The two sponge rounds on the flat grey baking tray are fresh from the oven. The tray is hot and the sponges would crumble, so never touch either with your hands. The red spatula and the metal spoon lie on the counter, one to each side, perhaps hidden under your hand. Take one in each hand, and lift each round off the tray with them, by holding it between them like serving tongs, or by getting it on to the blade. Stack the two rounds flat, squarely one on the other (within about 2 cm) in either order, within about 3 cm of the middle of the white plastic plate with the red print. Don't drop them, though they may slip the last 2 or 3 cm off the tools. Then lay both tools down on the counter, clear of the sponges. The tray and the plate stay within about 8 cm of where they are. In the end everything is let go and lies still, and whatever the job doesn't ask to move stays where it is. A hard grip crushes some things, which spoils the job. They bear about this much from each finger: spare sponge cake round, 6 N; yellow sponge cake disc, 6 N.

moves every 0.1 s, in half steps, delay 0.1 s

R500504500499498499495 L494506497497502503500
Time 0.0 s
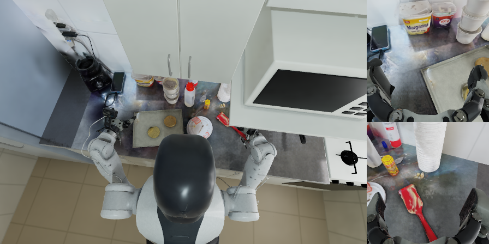C568 R587736357478528594597499523121e577762238 L419731362530527592595500468120e425758244

R500510497496496499500 L489512494494504503500
R500522494490490496488 L470526487487508507488
R501532493487486493490 L456538482482510513488
R504538493486486492481 L443544480479510516479
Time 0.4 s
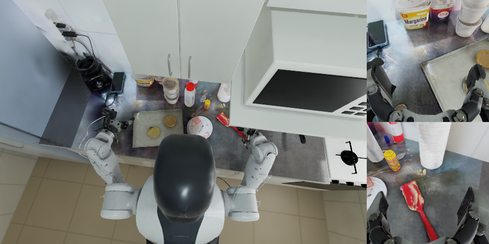C568 R586739356473534590595497530109e581761238 L415736359534535587593502463111e418756243

R504540493486484492486 L443548478477512514485e404464478
R503534492487486493492 L452542480480510511491e408458471
R503534492487486493484 L450546479479512513483
R500538492486484492485 L449548478477514514485
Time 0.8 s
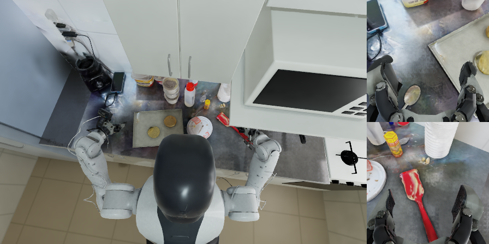C568 R587746355465543583591495540090e588759238 L406744355538550577588504454091e402749240

R501536493484486493490 L450542482479510513490e425446482
R501534493486486494484e551474494 L452540480480510511484e422436479
R501536493486484492485e558468493 L449552475476514516486
R501540490486486492491 L455546478479512513491
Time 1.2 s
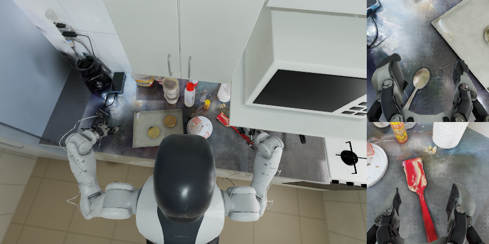C568 R587753353459553575586495550069e596754238 L396753351539565565583505445070e388738238

R500538492486486492486 L453542479479512513486e443434497
R500540492486484492488e550464501 L450546476476514513488e439422499
R501532493487486493493e554460500 L453546476477512514492
R501532490487488493492 L462540482482508510492
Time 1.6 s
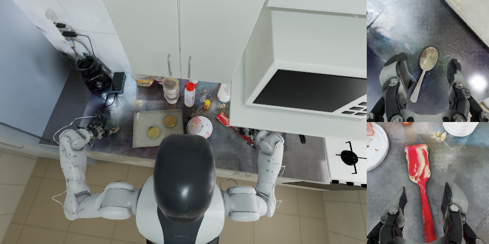C568 R587760352455561565581496559056e604749238 L386761347538577551578504437057e378726239

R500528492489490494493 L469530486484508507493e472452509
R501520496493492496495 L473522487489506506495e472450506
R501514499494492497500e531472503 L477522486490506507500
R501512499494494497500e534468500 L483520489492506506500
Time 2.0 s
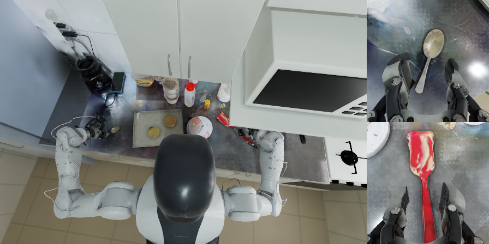C568 R586764351453566559576497565049e609745239 L381766344537583543575501433050e374719240

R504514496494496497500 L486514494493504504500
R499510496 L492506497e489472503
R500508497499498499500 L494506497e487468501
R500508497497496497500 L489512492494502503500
